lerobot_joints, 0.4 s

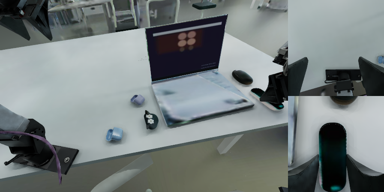R joints -3 91 39 2 -21 -23, 351 -366 22, 61 34 -72, 48 -88 -1, 46. L joints 10 86 110 -88 4 10, 273 443 299, 44 1 -90, -1 -100 -1, 87. Camera -79 6 420, 67 20 -71, 20 -98 -9
{"right_j1.pos": -2.6, "right_j2.pos": 90.9, "right_j3.pos": 39.0, "right_j4.pos": 1.7, "right_j5.pos": -21.2, "right_j6.pos": -22.9, "right_grip.pos": 52, "left_j1.pos": 10.3, "left_j2.pos": 85.9, "left_j3.pos": 109.9, "left_j4.pos": -88.0, "left_j5.pos": 4.3, "left_j6.pos": 10.0, "left_grip.pos": 100}

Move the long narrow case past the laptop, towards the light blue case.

{"right_j1.pos": -2.5, "right_j2.pos": 85.7, "right_j3.pos": 44.2, "right_j4.pos": -9.1, "right_j5.pos": -21.2, "right_j6.pos": -22.8, "right_grip.pos": 0, "left_j1.pos": 10.3, "left_j2.pos": 85.9, "left_j3.pos": 109.9, "left_j4.pos": -88.0, "left_j5.pos": 4.3, "left_j6.pos": 10.0, "left_grip.pos": 100}
